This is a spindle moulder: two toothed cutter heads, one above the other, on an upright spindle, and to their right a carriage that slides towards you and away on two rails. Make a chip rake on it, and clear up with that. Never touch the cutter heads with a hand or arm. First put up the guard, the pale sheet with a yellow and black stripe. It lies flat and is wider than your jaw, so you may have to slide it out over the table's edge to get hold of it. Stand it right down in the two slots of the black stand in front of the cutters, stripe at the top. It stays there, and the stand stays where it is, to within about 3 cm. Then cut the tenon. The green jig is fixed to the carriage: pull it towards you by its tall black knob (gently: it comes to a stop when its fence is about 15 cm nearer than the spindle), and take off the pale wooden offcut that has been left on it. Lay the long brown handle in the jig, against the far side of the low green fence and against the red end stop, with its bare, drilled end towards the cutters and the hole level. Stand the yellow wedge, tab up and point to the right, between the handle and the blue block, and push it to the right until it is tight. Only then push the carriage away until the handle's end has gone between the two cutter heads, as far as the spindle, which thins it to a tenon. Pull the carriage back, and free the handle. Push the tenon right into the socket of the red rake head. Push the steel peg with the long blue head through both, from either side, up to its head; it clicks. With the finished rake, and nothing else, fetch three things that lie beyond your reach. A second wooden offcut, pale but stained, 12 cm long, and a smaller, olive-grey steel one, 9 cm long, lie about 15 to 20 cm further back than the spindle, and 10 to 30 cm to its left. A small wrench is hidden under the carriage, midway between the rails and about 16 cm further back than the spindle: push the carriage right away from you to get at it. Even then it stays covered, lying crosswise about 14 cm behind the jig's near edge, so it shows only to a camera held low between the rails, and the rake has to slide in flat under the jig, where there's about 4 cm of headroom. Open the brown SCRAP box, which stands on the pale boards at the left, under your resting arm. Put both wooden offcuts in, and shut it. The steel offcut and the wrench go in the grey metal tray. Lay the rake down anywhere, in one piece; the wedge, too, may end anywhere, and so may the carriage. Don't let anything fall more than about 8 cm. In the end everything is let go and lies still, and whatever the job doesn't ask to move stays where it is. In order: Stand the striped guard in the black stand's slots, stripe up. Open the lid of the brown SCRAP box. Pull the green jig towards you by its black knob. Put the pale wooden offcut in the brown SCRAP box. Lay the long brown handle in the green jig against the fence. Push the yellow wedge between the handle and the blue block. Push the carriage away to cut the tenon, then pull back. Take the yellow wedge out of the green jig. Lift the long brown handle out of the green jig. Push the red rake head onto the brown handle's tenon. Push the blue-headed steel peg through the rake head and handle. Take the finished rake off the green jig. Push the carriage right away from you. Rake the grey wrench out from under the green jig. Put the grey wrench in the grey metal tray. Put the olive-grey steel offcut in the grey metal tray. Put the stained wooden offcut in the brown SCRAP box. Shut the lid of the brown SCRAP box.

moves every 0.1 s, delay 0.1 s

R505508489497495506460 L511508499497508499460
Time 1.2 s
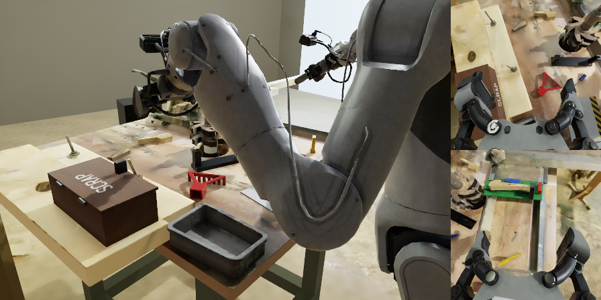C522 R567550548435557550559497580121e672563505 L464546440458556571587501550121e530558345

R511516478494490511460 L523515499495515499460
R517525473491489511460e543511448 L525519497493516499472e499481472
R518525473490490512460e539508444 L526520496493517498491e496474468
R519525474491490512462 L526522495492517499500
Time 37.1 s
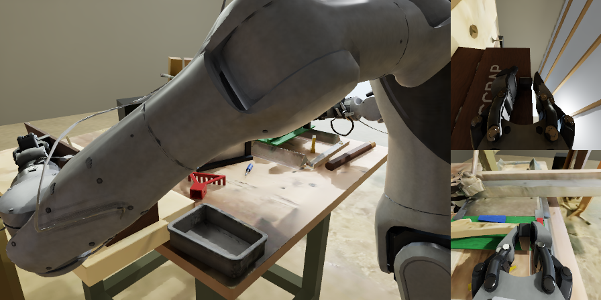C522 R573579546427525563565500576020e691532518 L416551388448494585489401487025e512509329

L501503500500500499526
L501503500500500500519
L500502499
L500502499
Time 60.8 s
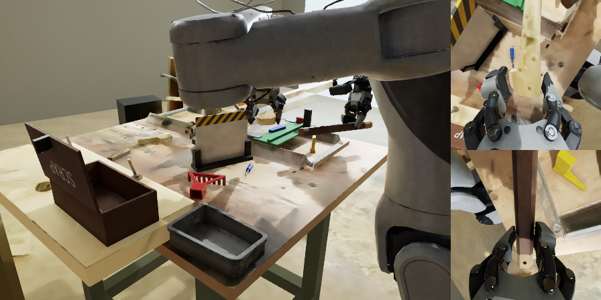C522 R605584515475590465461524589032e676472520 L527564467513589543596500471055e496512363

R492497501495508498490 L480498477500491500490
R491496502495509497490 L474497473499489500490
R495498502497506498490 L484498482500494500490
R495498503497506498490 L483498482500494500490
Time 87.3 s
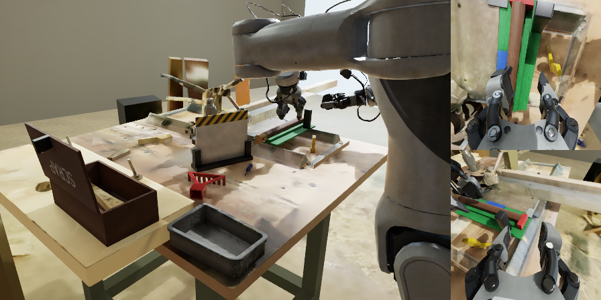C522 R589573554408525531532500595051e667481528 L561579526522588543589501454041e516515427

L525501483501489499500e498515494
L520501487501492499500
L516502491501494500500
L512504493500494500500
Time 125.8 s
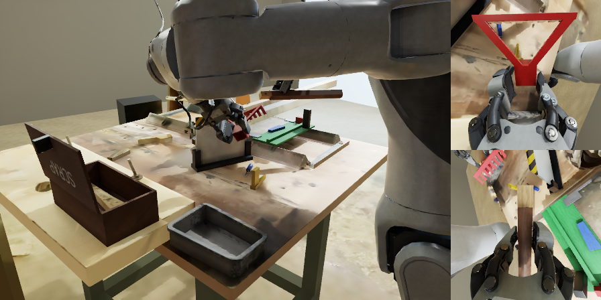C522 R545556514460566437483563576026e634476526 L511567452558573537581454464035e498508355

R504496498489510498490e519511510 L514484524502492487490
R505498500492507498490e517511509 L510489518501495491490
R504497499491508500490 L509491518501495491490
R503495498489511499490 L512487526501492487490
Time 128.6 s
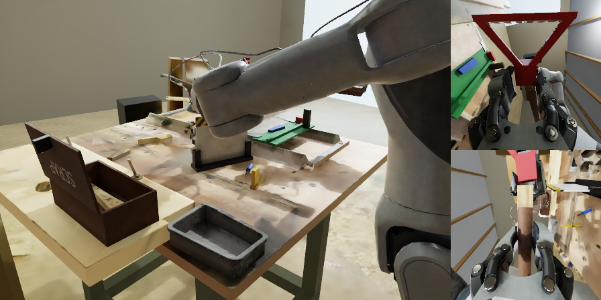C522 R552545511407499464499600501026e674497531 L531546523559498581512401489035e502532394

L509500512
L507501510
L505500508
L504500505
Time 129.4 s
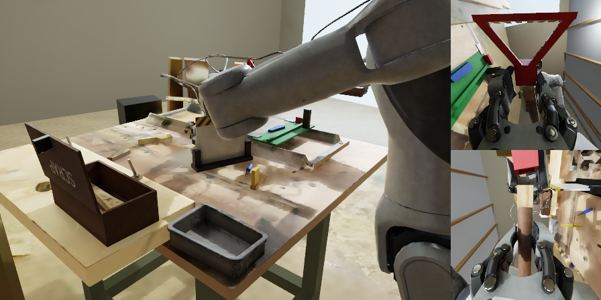C522 R552545511407499465499600500026e675499531 L536545527559498581512401489035e504534398

L504501498
L502501499
Re503504500
Re503504500
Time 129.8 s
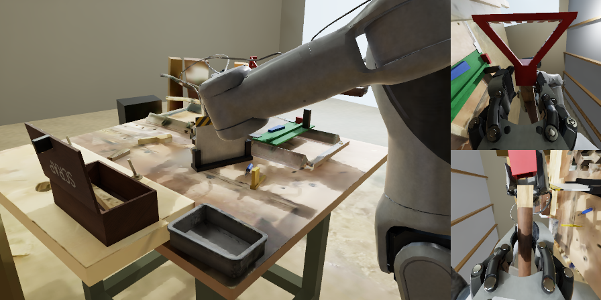C522 R552546511407499464499600500026e675499531 L537545527559498581511401489035e504534397

L499502500
L499502500
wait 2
L502499498
L506497496
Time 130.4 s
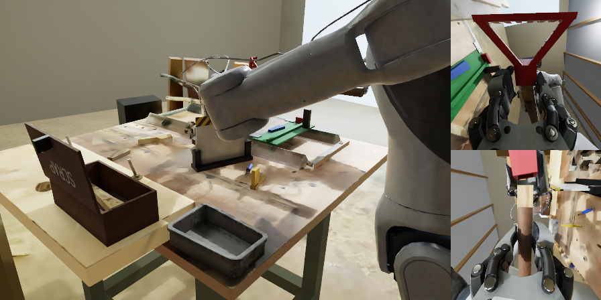C522 R552546511406499465499600500026e675500531 L537545526558498581511401489035e504534397

L508497495
L507499495
L502504494
L499506494
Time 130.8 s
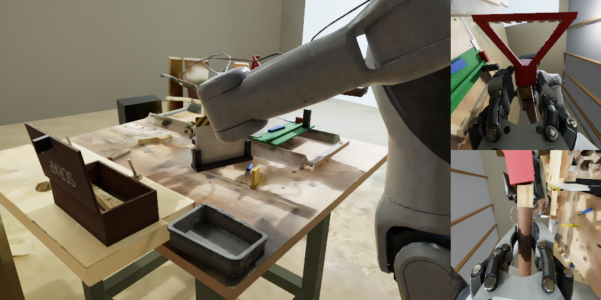C522 R552546511406499465499600500026e675500531 L539545524558498581511401489035e503535395

L498505496
L500503498497495496490
L501503498494490493490
L503501496494489492490
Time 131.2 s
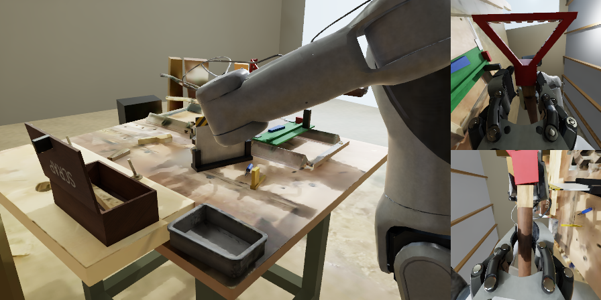C522 R552546511407499465499600500026e675500531 L538547524551499586507400495035e503536391

L504499496495489492490
L505499496497494495490
L508497496
L509497497
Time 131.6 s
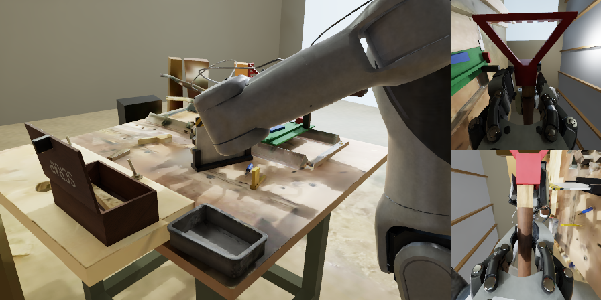C522 R553546510407499464499600500026e675500531 L538547523542501591501400500035e503537387

R499500502 L509497498
R499501502 L508498498
R499501502 L508498499
R499501502 L508498499
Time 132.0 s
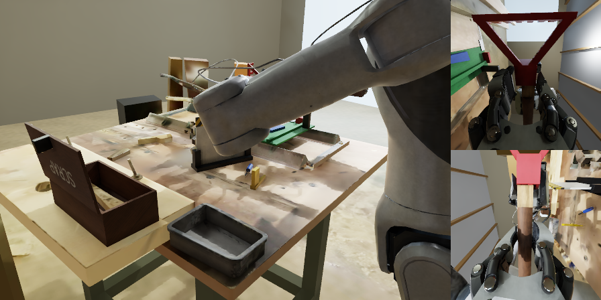C522 R553546510407499464499600500026e675500531 L538547522541501591501400500035e503537386

R499501502 L508498499
R499501502 L508498499
R499500502 L508498499
R499500502 L508498499
R499501502 L508498499
R499501502 L508498499
R499500502 L508498499
R499500502 L508498499
R499500502 L508498499
R499500502 L508498499
R499500502 L506498500
R499500502 L504499502
R499500502 L502499503
R499500502 L502498502
L500498503
L498497504
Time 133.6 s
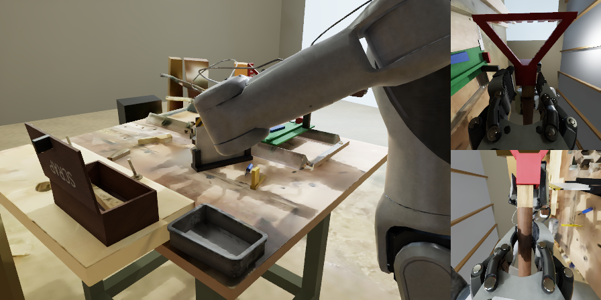C522 R552546511407499464499600500026e675500531 L538547523542500591500400500035e503537387

L498497503
L498497502
L499498501
L499498501
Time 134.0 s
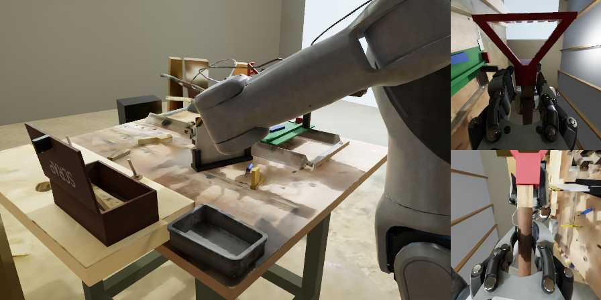C522 R552546511406499465499600500026e675499531 L538546524543500590500400500035e503537388

L498498501
L498498501
L498498501
L498498501
L498498501
L499498501
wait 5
L499499500500501501490
hold
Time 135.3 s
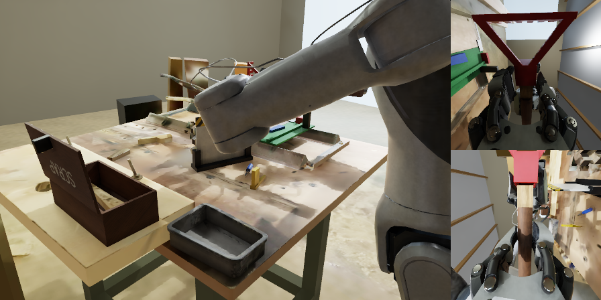C522 R552546511406499465499600500026e675499531 L538546524543500590501400500035e503537388

hold
L502501499
L503501498
L503501497
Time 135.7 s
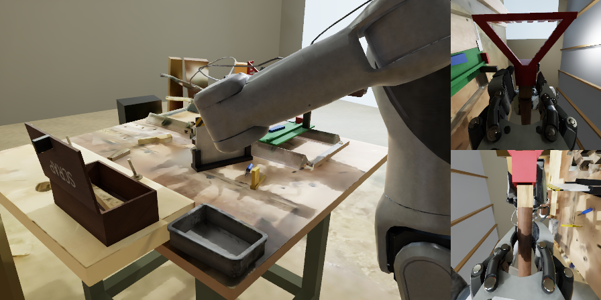C522 R552546511406499465499600500026e675499531 L538545524544500590501400499035e503536388

L502503496
L504503496
L505503496
L504503497
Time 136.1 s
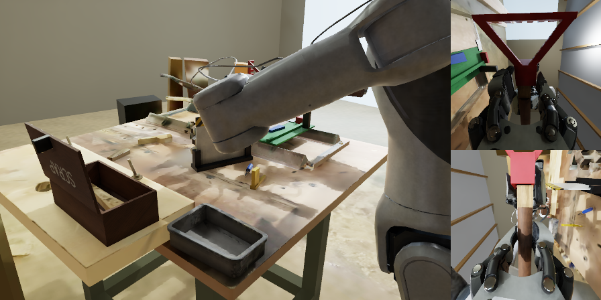C522 R552546510407499464499600500026e675499531 L538545523543500590501400499035e503537387

L504503498
L504503498
L504503498
L504503498
L504502498
L504502498
L504502499
L504502499
L504502499
L504502499
L504502499
L504502499
L504502499502501501490
L504501499503501503490
L503501500503501504490
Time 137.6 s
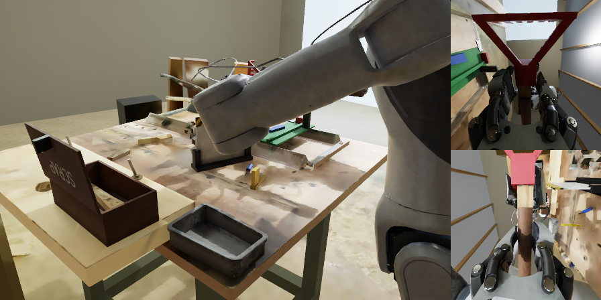C522 R552546510407499464499600500026e675499531 L538545523543499590503400497035e503537387

L503501500503501504490
L503501500503500504490
L503501500503500505490
L503502500502501503490
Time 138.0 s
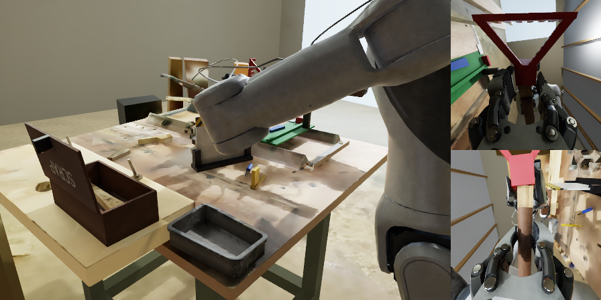C522 R552546510407499464499600500026e675499531 L539545523543497590510401492035e503537387

L503502500
L503502500
L503503500
L503503500
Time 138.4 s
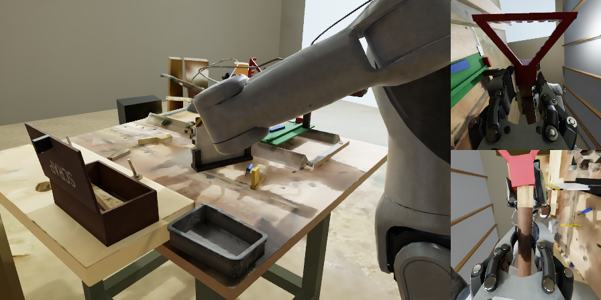C522 R552546510407499464499600500026e675499531 L539545523543496590511401491035e503537387

L502503500
L502503500
L501502500
R501500497 L498501500498499498490
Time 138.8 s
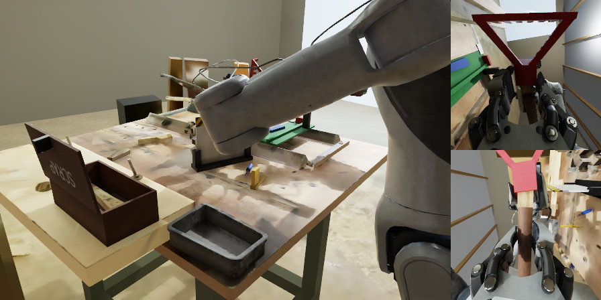C522 R552546511406499465499600500026e675499531 L540546523544497590510401491035e503537388

R501500497 L498501500497499496490
R501500497 L498501500496499496490
R501500497 L498501500496499496490
R501499497 L498500499496499496490
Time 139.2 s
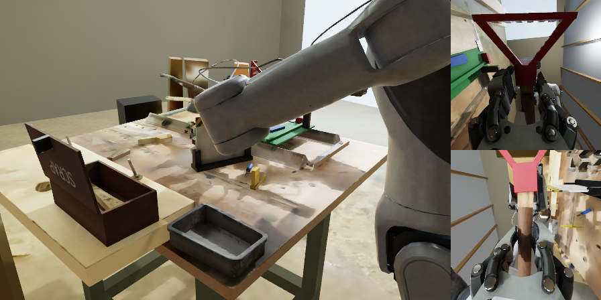C522 R552546511406499465499600500026e675500531 L540546522544499590505400496035e503537387

R500499498 L498500499497499496490
R500499498 L499499499498499497490
L500499499
hold
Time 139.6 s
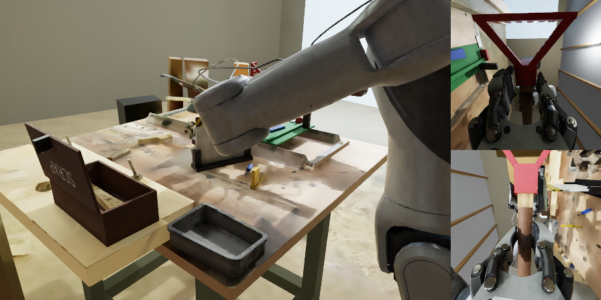C522 R552546511406499465499600500026e675500531 L541546522544500590501400500035e503537387

L498499500
L497499500
L497500501
L498500501
L498500501
L497500501
L497500501
L498500501
L498500501
L497500501
L497500501
L497500501
L501499498
L504499496
